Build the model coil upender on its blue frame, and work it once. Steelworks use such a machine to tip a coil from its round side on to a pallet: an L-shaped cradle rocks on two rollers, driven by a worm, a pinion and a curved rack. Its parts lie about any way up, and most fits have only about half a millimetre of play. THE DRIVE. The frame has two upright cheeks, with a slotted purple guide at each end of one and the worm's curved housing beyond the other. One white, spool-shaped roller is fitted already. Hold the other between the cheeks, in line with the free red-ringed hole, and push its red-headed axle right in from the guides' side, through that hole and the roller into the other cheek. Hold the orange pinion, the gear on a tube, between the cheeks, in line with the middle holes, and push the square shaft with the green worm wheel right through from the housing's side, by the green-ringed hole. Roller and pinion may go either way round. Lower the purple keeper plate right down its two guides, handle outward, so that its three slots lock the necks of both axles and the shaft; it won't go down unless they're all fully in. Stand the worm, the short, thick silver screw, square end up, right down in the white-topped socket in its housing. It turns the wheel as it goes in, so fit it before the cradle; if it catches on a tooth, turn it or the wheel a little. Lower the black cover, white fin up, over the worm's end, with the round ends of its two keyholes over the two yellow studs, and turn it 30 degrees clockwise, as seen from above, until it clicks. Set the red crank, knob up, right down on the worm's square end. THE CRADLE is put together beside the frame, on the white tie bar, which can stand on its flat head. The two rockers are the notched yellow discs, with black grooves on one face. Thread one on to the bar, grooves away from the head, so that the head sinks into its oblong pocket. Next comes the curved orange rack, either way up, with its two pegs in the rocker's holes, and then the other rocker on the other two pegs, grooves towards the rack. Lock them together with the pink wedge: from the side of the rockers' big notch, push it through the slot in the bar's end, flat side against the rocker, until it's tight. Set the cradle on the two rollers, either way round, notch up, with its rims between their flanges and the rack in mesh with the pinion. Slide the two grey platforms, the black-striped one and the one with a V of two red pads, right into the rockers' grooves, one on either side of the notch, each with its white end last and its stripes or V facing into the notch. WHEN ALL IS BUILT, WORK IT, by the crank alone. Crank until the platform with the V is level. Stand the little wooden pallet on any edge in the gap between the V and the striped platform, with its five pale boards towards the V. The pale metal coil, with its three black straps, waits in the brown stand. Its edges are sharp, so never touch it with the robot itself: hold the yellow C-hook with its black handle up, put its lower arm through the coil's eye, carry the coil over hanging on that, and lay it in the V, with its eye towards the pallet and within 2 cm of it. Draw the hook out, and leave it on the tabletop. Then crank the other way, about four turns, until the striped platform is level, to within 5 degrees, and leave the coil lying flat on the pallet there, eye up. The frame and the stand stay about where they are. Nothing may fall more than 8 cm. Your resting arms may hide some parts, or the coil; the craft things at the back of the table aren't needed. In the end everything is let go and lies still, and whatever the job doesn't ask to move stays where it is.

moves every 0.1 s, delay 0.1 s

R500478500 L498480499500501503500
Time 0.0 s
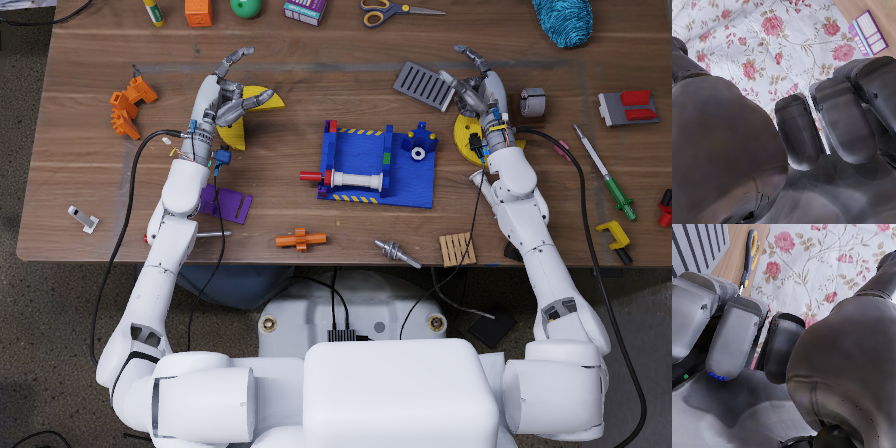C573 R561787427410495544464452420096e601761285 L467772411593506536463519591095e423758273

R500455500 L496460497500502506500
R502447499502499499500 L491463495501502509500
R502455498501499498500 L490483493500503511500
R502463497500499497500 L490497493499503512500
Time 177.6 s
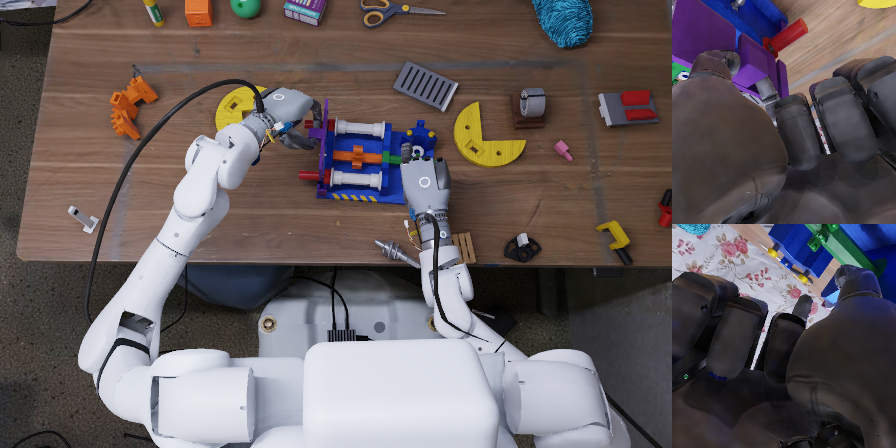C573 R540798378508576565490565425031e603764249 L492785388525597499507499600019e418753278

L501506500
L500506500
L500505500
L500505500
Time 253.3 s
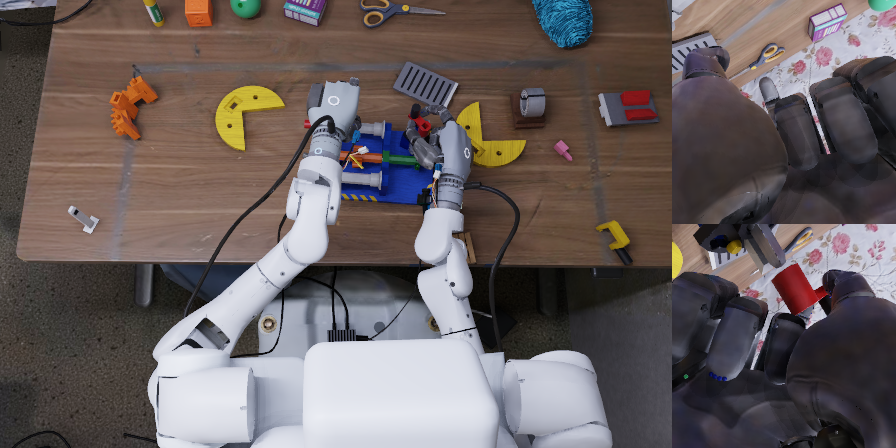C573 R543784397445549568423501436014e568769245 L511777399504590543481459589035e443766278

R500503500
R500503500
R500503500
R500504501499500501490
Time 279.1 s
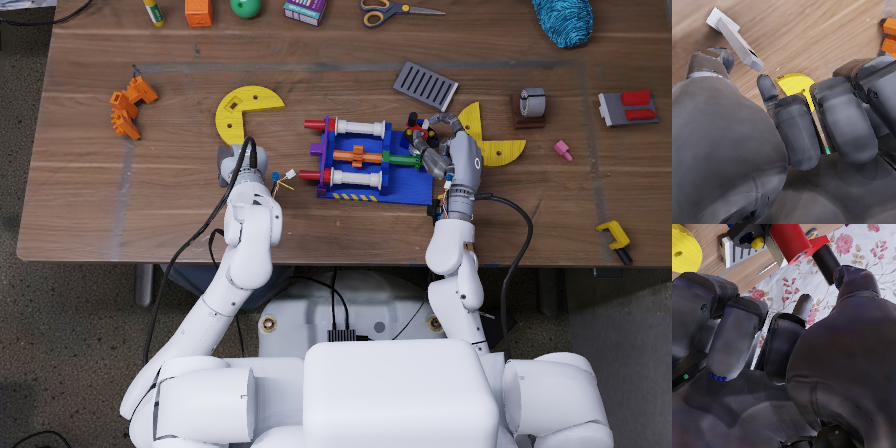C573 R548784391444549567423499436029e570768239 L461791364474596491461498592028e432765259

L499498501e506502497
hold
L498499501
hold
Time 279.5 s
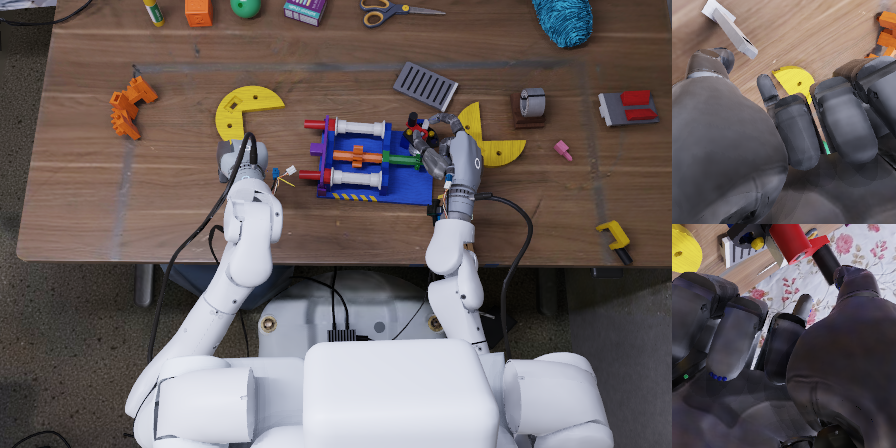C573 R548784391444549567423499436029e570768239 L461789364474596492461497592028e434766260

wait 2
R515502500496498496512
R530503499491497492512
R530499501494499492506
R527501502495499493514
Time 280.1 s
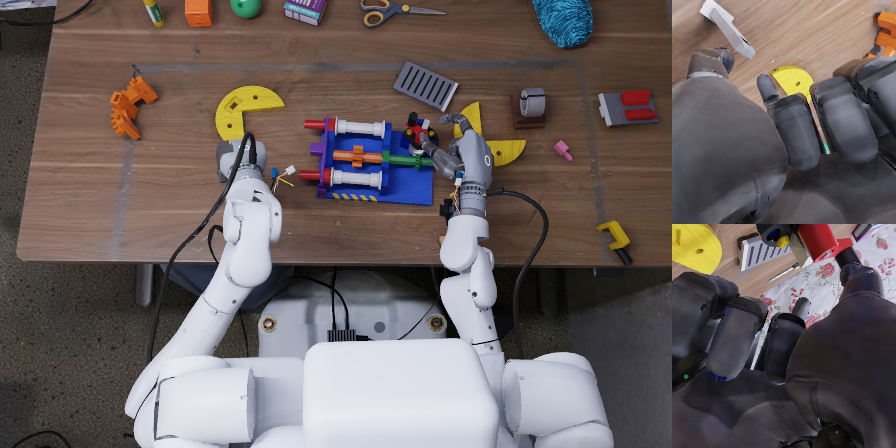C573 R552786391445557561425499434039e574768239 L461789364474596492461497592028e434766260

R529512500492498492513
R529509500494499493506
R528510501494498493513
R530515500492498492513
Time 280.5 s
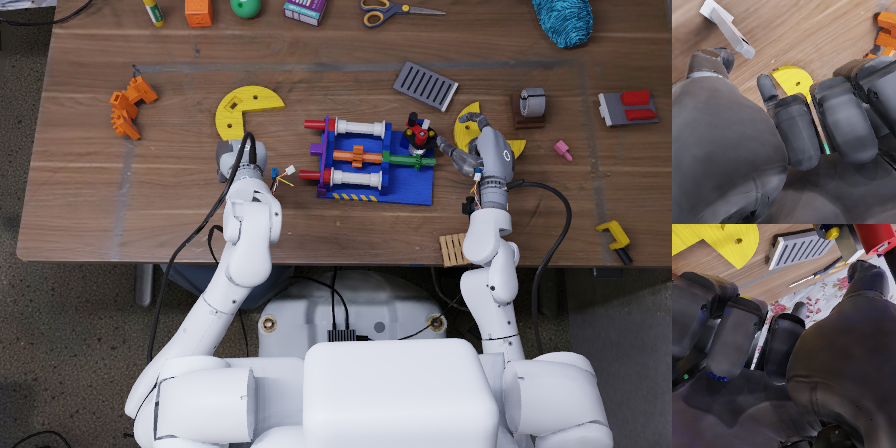C573 R562789391450567555426500432051e581768241 L461789365474596492461497592028e434765260

R530513501493499492506
R528515501494499493508
R527517501494498493508
R526517500494498493500
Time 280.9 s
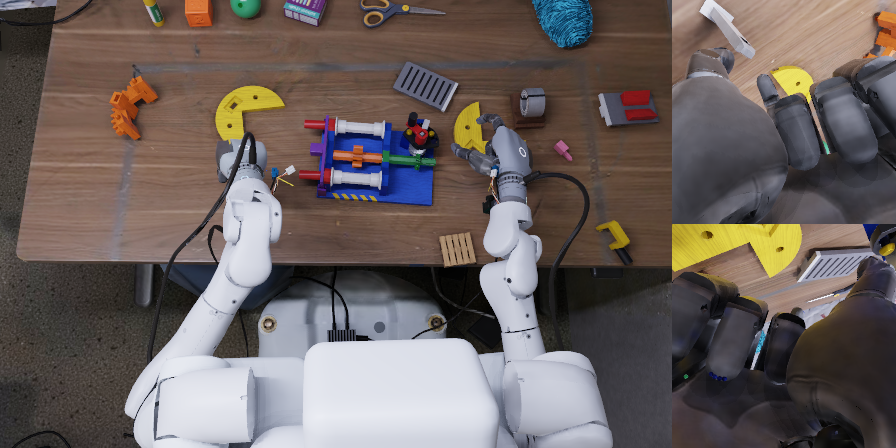C573 R572795391455576546429501430067e588768244 L461789365474596492461497592028e434765260

R515508501496499496500
R511507501497500497500
R511509501498500497500
R512511501497499497500
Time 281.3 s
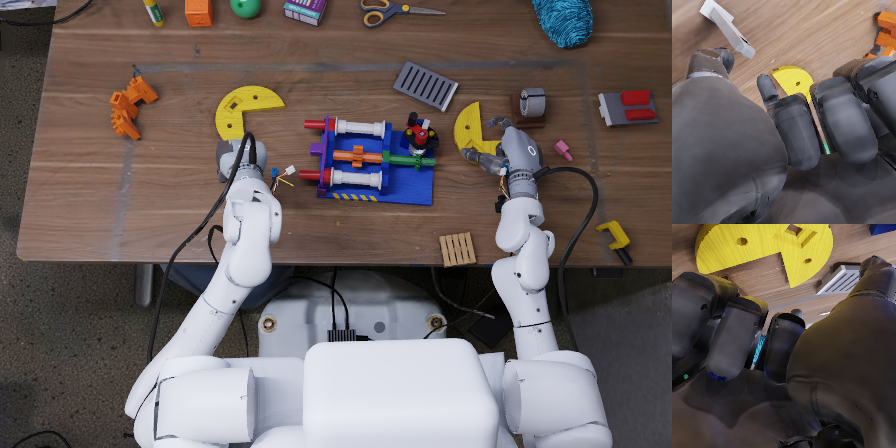C573 R579801391460582540430501429070e593767246 L461789365474596492461497592028e434765260

R510509501498499498500e511497504
R508505501499500498500
R507505500499500498500
R505506500498499498500
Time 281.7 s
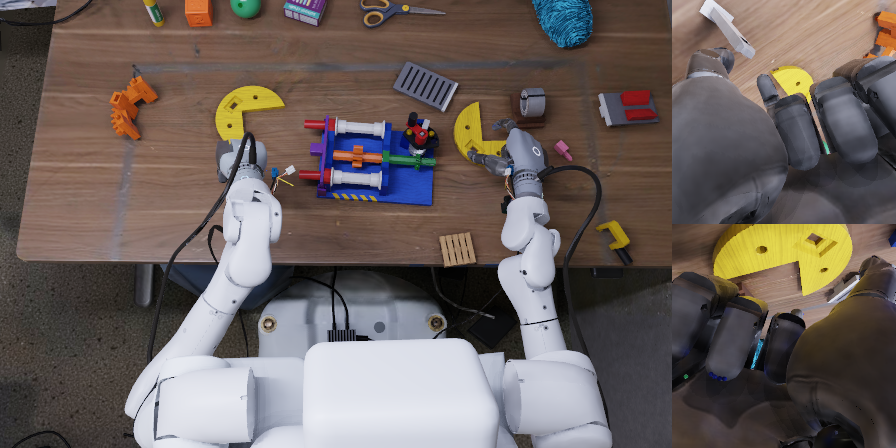C573 R582804391462585538430501428070e596766247 L461789365474596492461497592028e434765260

R505506500
R506505501499499499500
R505503501
R504500501
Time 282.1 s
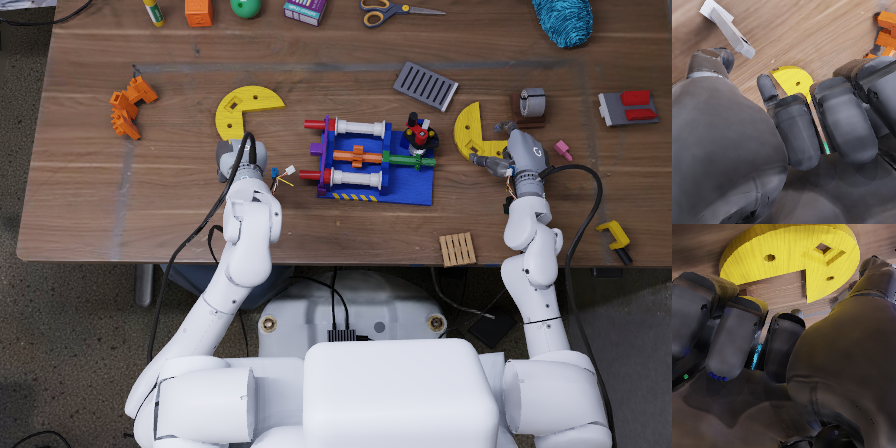C573 R584806391463586536431500427070e598766248 L461789365474596492461497592028e434765260

hold
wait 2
R499512503499501499500
R497524505
R493528504
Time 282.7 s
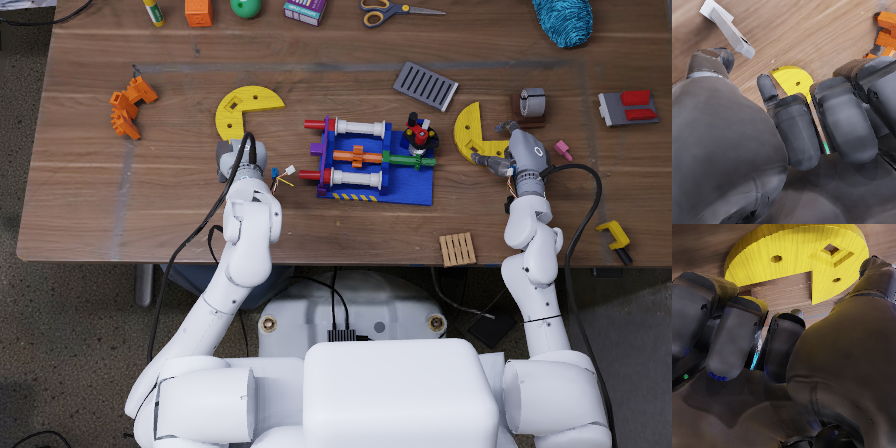C573 R585809392464586536431501428070e597766249 L461789365474596492461497592028e434765260

R493525503
R494517503
R495512502
R496506502
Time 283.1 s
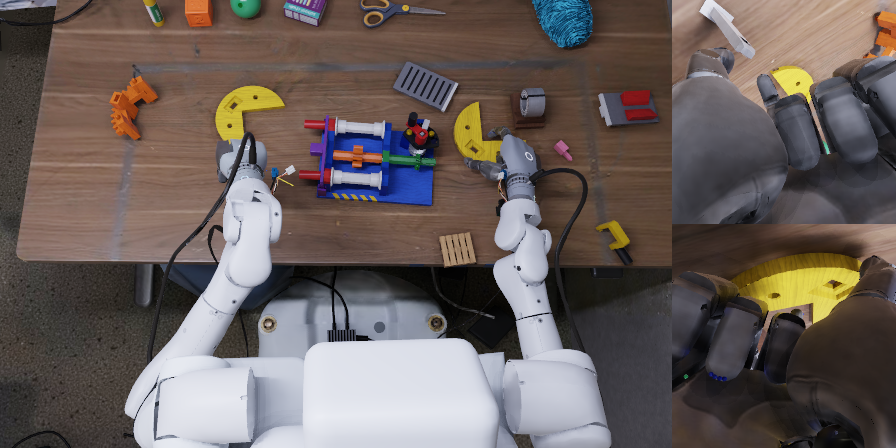C573 R583817393465587535431501428070e596767251 L461789365474596492461497592028e434765260

R497504501
R497503501
R497504501
R497503500500500500489
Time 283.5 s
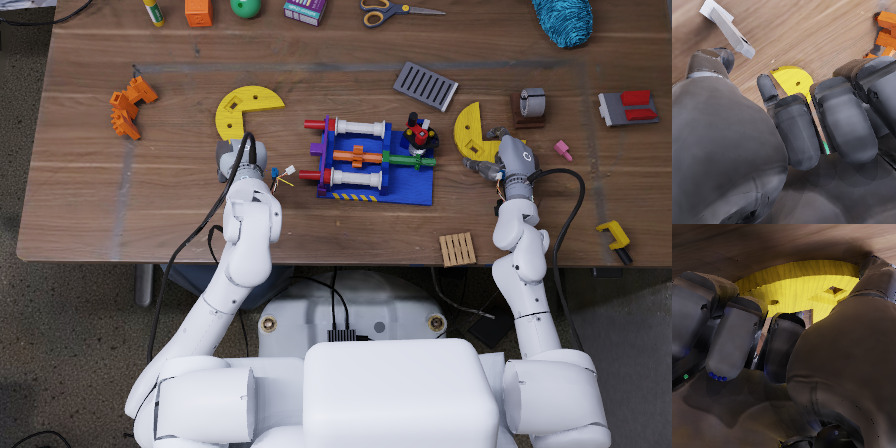C573 R583819394465587535431501428070e595767252 L461789365474596492461497592028e434765260

R497502499500500500489
R498502499499500500460
R499503499499500500460
R501504498499500500460
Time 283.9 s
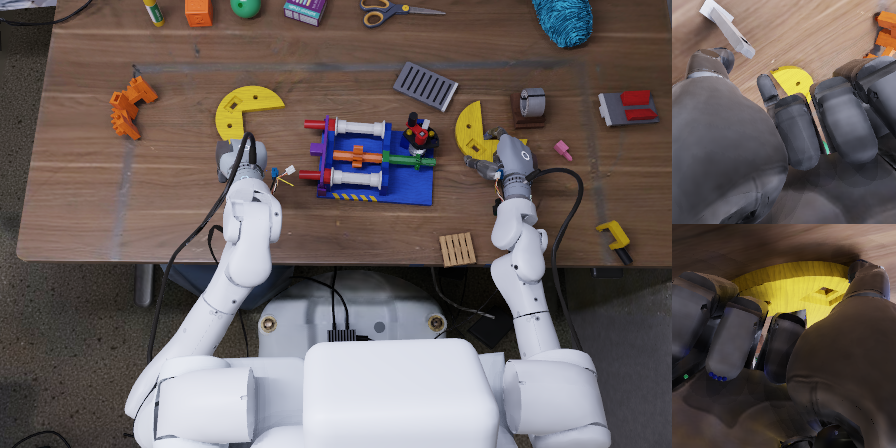C573 R582819394464586536431501428053e595767252 L461789365474596492461497592028e434765260

R500504498499500500460
R500504498499500500460
R500498498
R500492498
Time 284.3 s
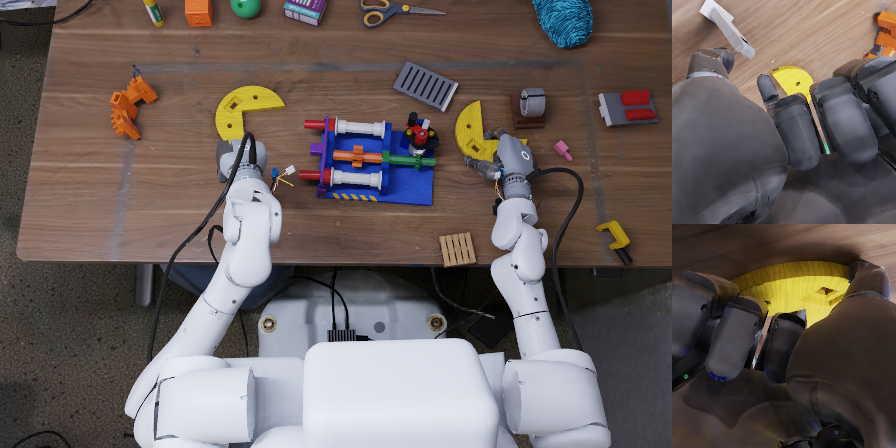C573 R582819394464586535431501428053e595767252 L461789365474596492461497592028e434765260

R501483499
R502476501
R502474501
R501474501
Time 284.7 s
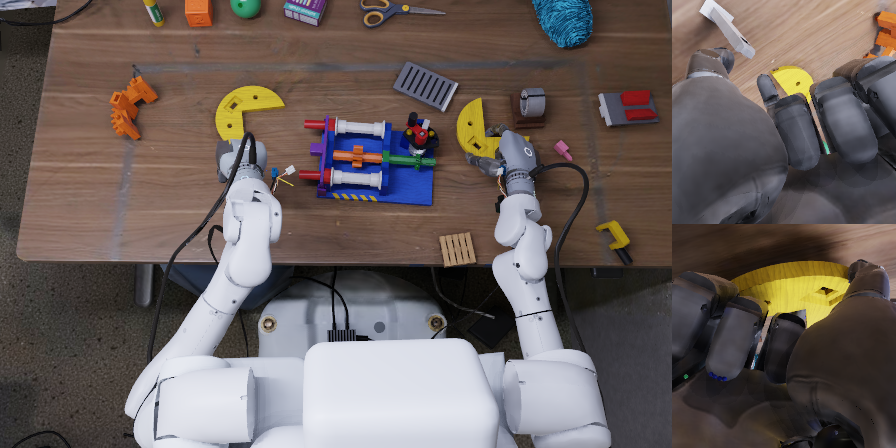C573 R581812394464587534431500428053e596767252 L461789365474596492461497592028e434765260

R501484500
R502493501
R502500500
R502500500
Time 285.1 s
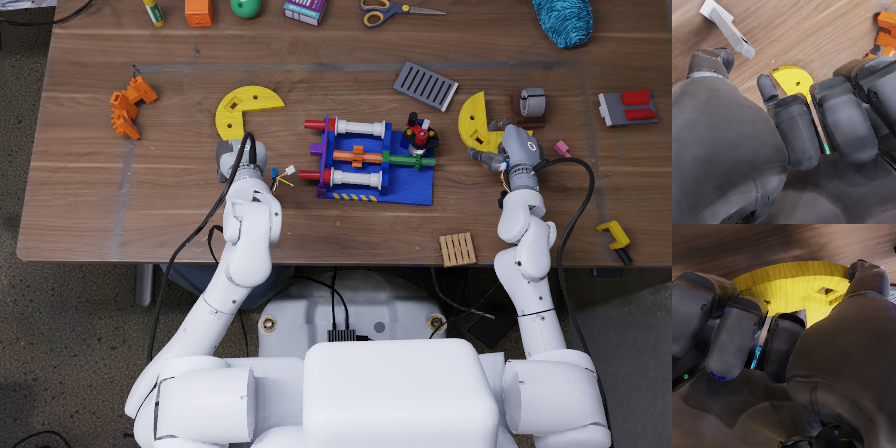C573 R581807394464587534431500427053e597767251 L461789365474596492461497592028e434765260

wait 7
R494487500500498502490
R486473500500495505490
R483465502501494506490
R479460503501492508490 L507484504503508498500
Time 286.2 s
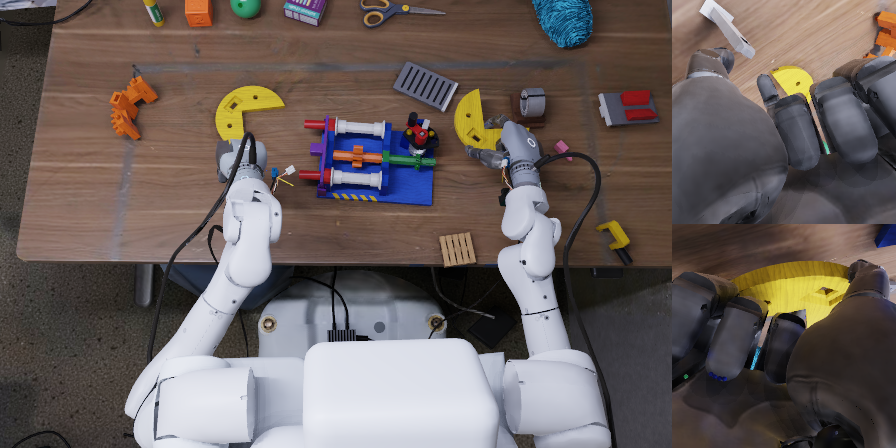C573 R578801393459585532434496425053e598766252 L461789365474596492461497592028e433765260

R474455503500490510490 L514468509506515497500e491496499
R471453504501488511490 L511460514509516497500e488494500
R469454505501488512490 L512463513509515496500
R468460505501487513490 L510467513509515497500
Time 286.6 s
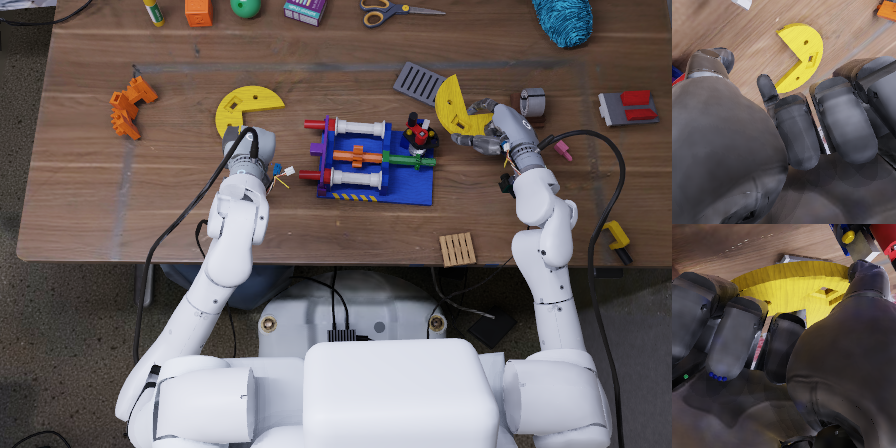C573 R568787393444579524446487417053e600765256 L467780367478597503478492597028e430764260

R467463505501487513490 L511470513509516497500
R468469505500488513490 L509474513509515497500
R467472505500487513490 L509476513509515497500
R468476505501488513490e499499522 L509480513508514497500e480486503
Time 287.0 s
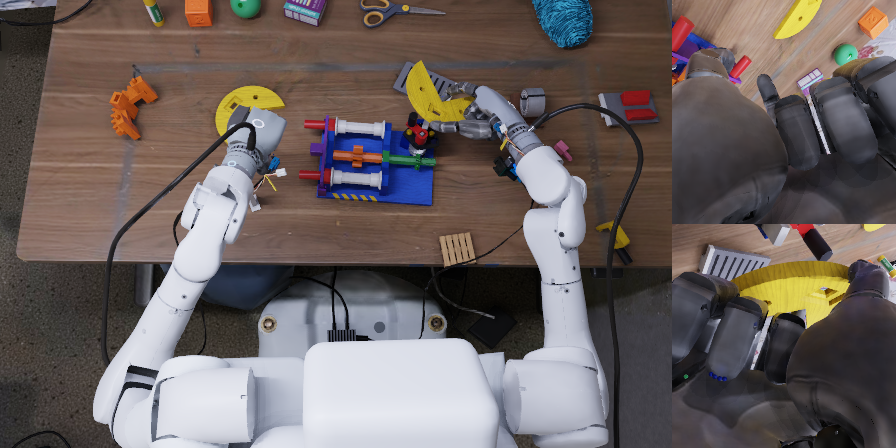C573 R554773393427567511466477409053e601765264 L473768372486597520501480598028e422760260

R470478505501489512490 L507483513507513497500e482487505
R478487503500492508490 L504489510505509499500
R476487503500491509490 L504488510506509498500
R469485502499489511490 L511484511507513497500
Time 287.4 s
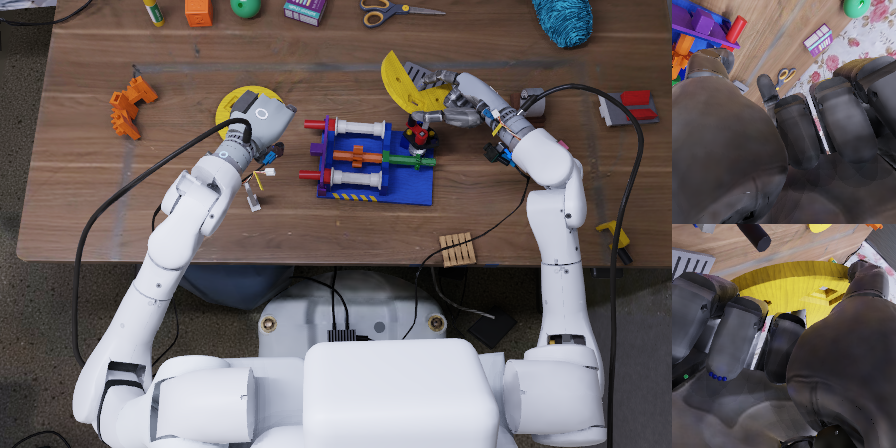C573 R542765394415553497486473405053e599765272 L479760377497595532521469593028e416755262

R476488502500492508490 L504489510505509499500
R475490502500491509490 L505488511505509498500
R468491502499488512490 L511485512507514496500
R476494502500492508490 L504489511505508498500
